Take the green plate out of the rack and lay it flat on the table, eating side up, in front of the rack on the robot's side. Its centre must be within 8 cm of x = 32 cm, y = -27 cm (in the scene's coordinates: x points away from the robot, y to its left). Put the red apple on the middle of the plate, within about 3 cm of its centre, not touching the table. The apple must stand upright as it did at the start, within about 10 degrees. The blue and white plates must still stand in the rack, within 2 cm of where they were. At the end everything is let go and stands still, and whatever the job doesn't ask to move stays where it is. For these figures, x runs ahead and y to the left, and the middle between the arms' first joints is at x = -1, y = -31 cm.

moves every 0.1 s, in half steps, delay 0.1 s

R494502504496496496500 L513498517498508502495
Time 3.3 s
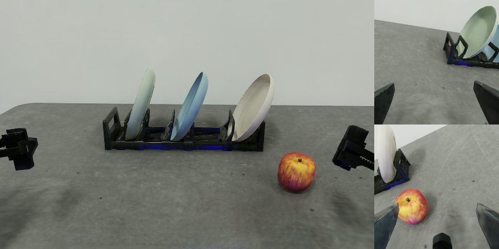C521 R574558367502533595591539485089 L429553373511522597598483492088

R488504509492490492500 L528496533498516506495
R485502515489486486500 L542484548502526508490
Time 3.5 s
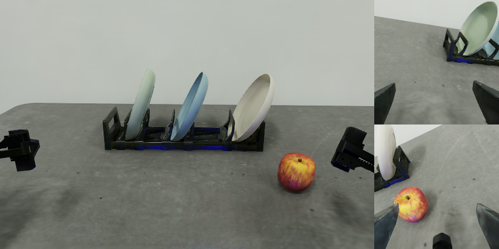C521 R574559367501535594592537485089 L430554375514525596598483491085

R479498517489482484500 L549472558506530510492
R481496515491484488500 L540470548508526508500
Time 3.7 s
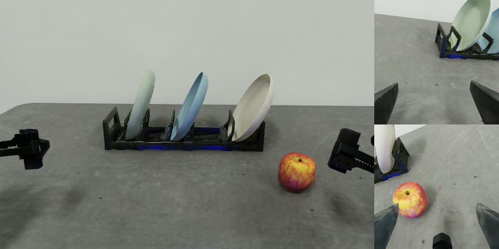C521 R573560368499540592594532487089 L434555379521528594597485483078

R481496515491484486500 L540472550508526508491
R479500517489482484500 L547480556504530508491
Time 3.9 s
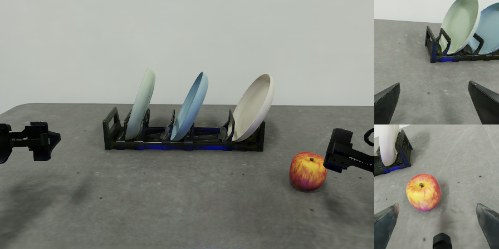C521 R571560369496543590595528491089 L437553383528528592596488475074

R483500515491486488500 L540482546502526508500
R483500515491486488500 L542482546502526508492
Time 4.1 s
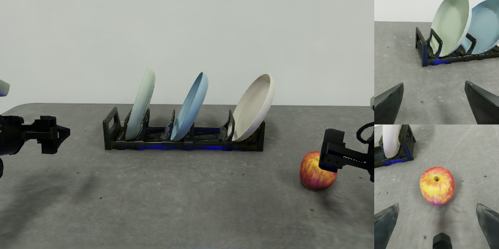C521 R569561371493547588597524495089 L441552389535529589594489467068

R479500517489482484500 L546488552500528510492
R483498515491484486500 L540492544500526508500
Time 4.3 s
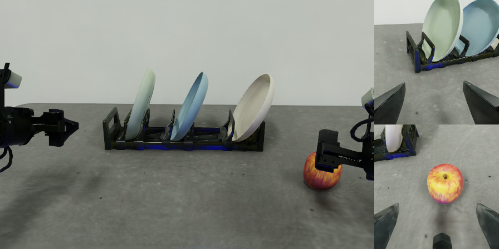C521 R567561372491551586598520498089 L445551393541530586591492459062

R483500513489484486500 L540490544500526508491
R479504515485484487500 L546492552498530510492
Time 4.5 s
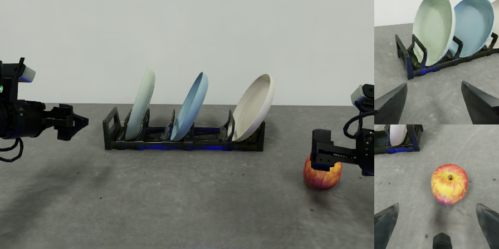C521 R566561373490554583599515503089 L449550398547531582588494452058

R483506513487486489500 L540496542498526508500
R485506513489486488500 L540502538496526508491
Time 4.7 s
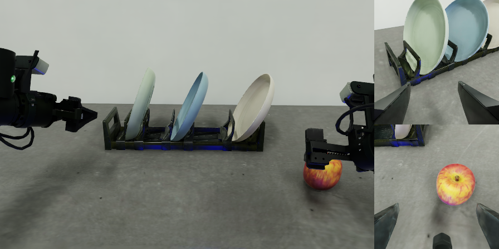C521 R564561375487559580599511507089 L453548403553533578583496445052

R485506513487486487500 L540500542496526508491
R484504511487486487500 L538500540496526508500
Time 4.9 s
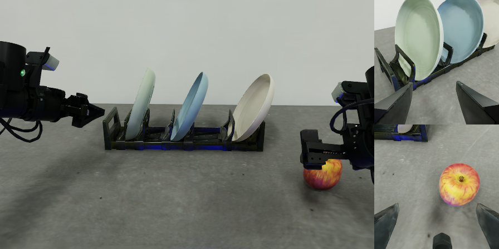C521 R562562376486562577599508512089 L456548407558535573579497439046

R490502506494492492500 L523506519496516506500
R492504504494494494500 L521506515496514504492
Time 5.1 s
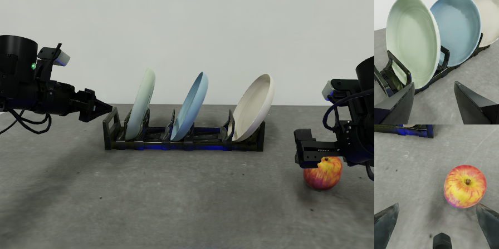C521 R561562377485565574599505516089 L459548411562537569575498434044

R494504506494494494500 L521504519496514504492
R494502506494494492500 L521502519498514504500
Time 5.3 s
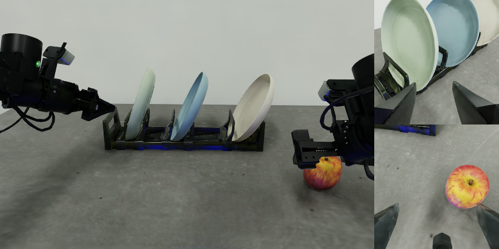C521 R560563377485567573598503518089 L461548413564538567572499431038

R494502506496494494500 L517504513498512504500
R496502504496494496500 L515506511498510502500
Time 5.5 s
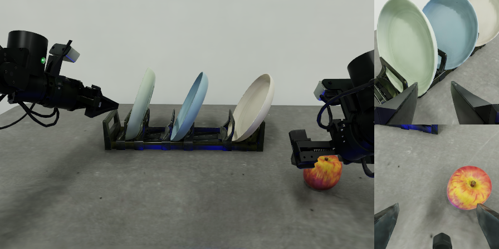C521 R560563378484568571598502520089 L463547415566539564570500428036

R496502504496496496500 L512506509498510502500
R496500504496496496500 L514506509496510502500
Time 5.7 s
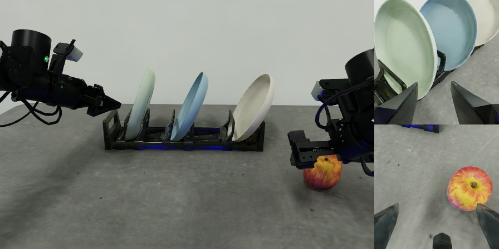C521 R559563378484569570598500521089 L464547416567540563568500427036

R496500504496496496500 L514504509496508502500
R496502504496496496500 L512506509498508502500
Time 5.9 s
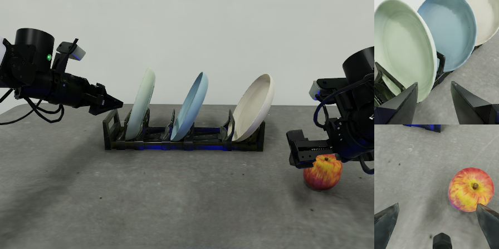C521 R559563378484570569597500523089 L465547417568540561566500425036

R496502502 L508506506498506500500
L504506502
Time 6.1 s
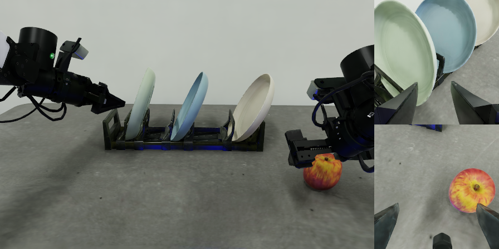C521 R559563379484571568597499524089 L465547418569541560565501424036

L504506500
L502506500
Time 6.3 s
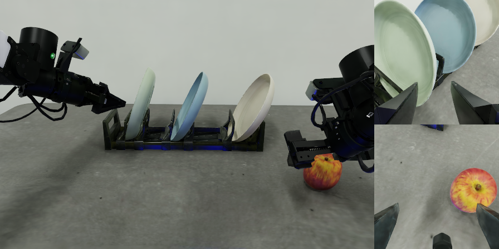C521 R558563378484572568597499524089 L466547418569541559565500424036

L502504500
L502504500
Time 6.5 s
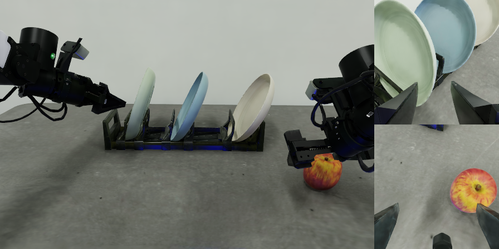C521 R558563379484572568597499524089 L466547418569541559565500424036

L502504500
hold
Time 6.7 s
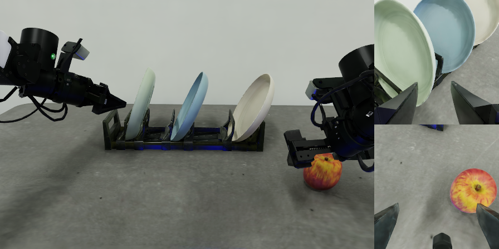C521 R558563379484572568597499524089 L466548418570541559564500423036

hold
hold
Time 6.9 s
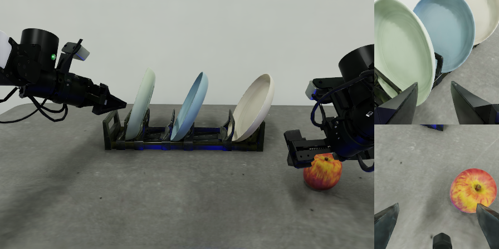C521 R558563379484572568597499524089 L466548418570541558564500423036

hold
R516506505 L504502504
R531510511 L508506508
R547516518 L517508513
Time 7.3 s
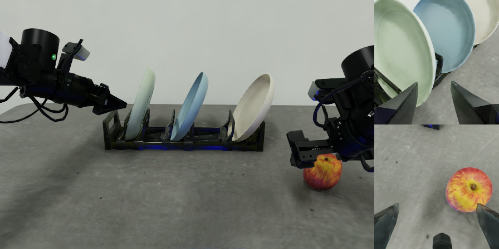C521 R561564379486572568597498523089 L466548418570541558564499423036

R555522522 L519508519
R541518516 L513502515
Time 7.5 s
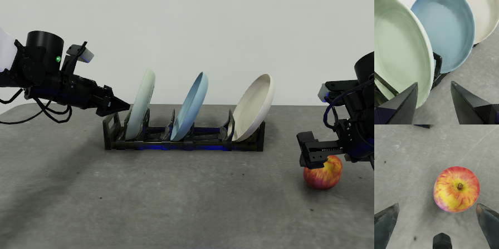C521 R566566381486572568598498522089 L468550419571542557563499422036

R515522523502494502500 L515504517502498500494
R503530532 L517506519502498500494
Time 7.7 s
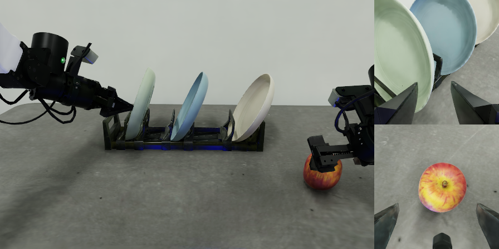C521 R570568383486573567598498522089 L470550421571542557563500422035

R503530532 L517506519
R501514520 L509502514
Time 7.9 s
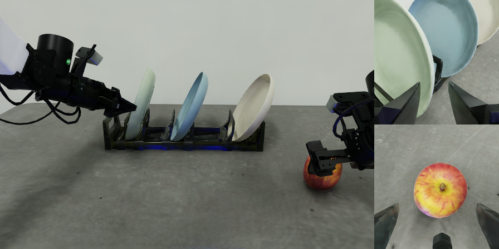C521 R571572386485573566597499523089 L471551422571542557563500422031

R495510518 L509500512
R493514518 L509502512
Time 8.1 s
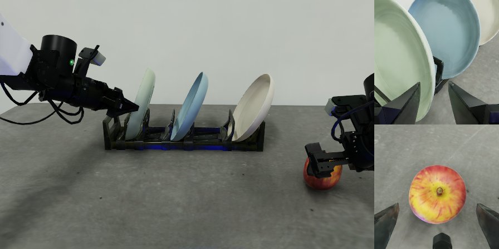C521 R571573388485573567597499523089 L472551423571542557563500422031

R493514516 L508504510
R495508516 L506502510
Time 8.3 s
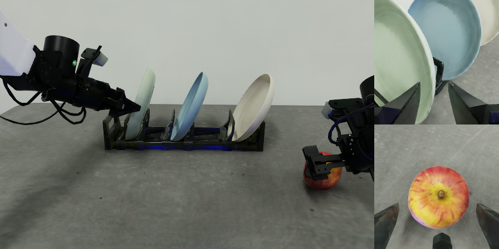C521 R571575389485573567597499524089 L473552424571542557563500422031

R497508514 L506500510
R499510512 L506500510
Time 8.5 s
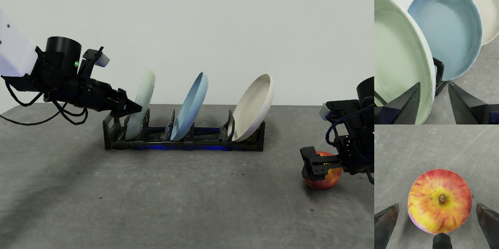C521 R570576390484573567597499524089 L474552424571542557563500422031

R497510512 L504502508
R497508512 L504502508
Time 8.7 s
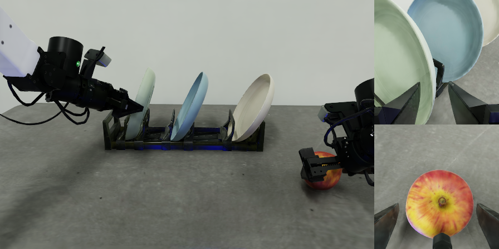C521 R570577391484573567597499524089 L474552425571542557563500422031

R498504508 L504500506
R500502504502502500468 L502498506500498500469
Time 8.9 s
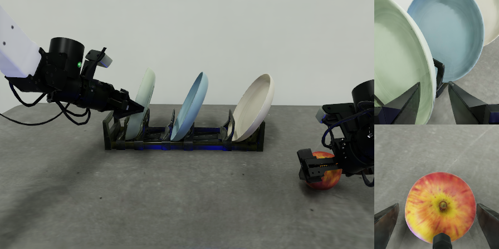C521 R570578392484573567597499524089 L475553425571542557563500422031

R500500502502502500468 L500498504500498500469
R500500500500500502482 L500502502500498500485
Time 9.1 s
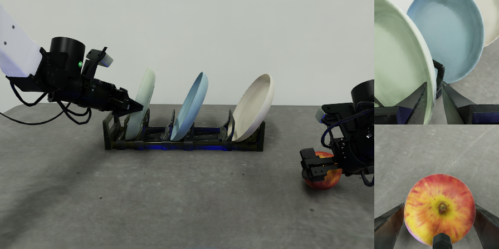C521 R570578393485572568597498524071 L475552426571541557563500422011

R498502498500500502490 L498502502498498500495
R498502498500500502490 L498502502500498500495
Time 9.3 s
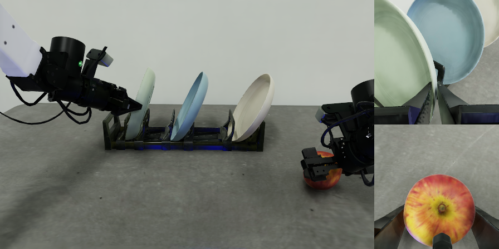C521 R570578393485572568597498523067 L475552426571541557563500422006

R498502498500500502490 L498502502500498502495
L498502502
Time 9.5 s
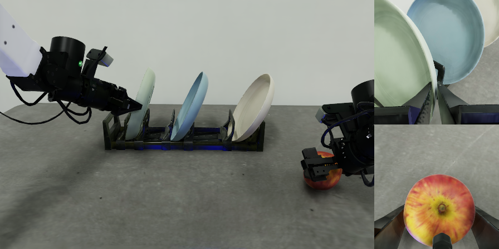C521 R570578393485572568597499523067 L475552426571541557563500422006

hold
hold
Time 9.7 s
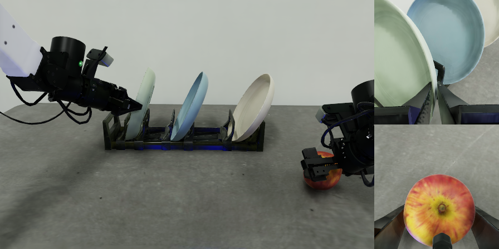C521 R570578393485572568597499523067 L475552426571542557563501422006

hold
R498486498 L504478498
R498472498 L510454498
R500450502 L516422489
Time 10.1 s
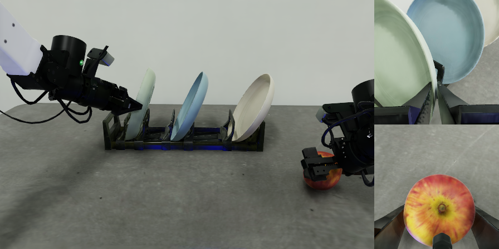C521 R570577392484572568597499523067 L476551426570543557564500423006

R500438502 L521400483
R500446500 L519410479
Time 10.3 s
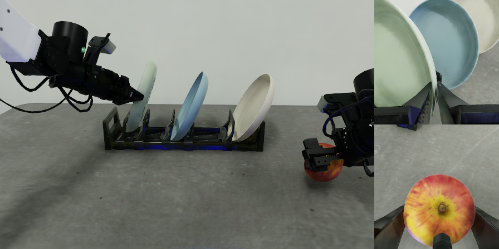C521 R570571393484571568597499523067 L477544425569543558564501423006

R500460496 L517428477
R500480496 L509464486
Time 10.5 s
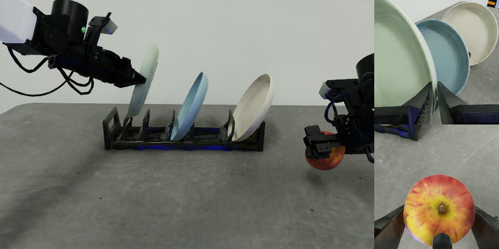C521 R570566393484571568597499523067 L479535423569542559564502423006

R500492498 L506482494
L502492498
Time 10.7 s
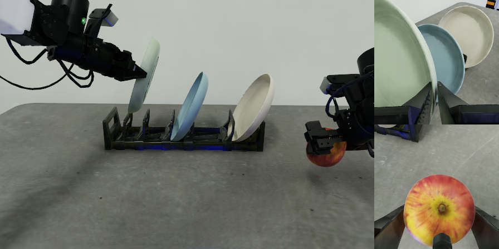C521 R569565392484572568597500523067 L479533422569543558564501423006

R500494502 L504490498
R500494502 L504488500
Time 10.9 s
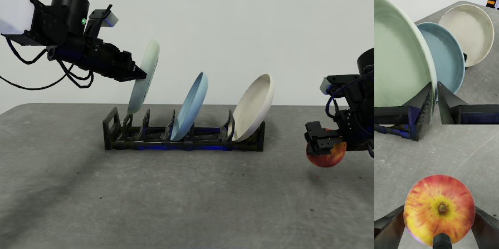C521 R569565392484572567597500523067 L479534422569544558564501423006

R500494504 L504488500
R502496504 L504490500
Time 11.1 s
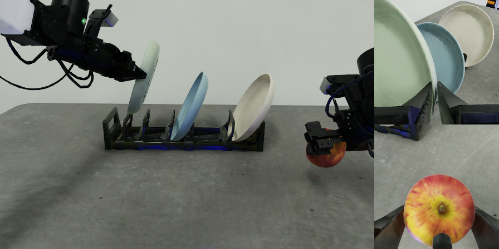C521 R569565392484572567597500523067 L479533422569543558564501423006

L502492500
L502494500
